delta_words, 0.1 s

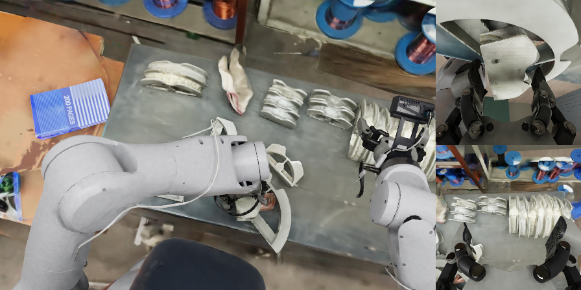R 364 828 243, 20 60 77, 97 0 -26, 121. L 67 1015 114, 8 99 -15, 98 -6 17, 74. Camera 1213, 0 97 24, 100 0 0

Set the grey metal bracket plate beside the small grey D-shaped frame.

L left 1 down 2 away 2 tipaway 1 close 41
